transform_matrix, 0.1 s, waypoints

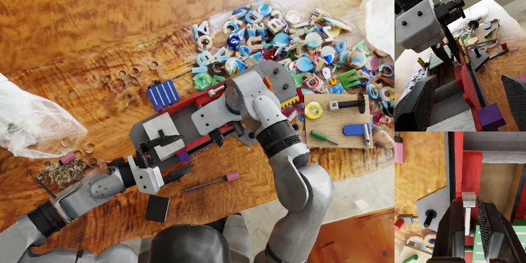R 315 -63 112, -5 9 -99, 86 50 0, 12. L 230 28 156, 42 -89 -16, -83 -31 -46, 60. Camera 117 -2 846, 23 1 -97, 4 -100 0
right matrix: -0.501 0.864 -0.046 0.315 0.860 0.503 0.089 -0.063 0.100 0.005 -0.995 0.112; gripper: 0.012
left matrix: -0.366 -0.830 0.421 0.230 -0.325 -0.310 -0.893 0.028 0.872 -0.463 -0.156 0.156; gripper: 0.060

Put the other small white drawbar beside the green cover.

right matrix: -0.502 0.865 -0.010 0.315 0.865 0.502 0.008 -0.065 0.012 -0.004 -1.000 0.108; gripper: 0.000
left matrix: -0.364 -0.831 0.422 0.230 -0.323 -0.312 -0.893 0.029 0.874 -0.461 -0.155 0.155
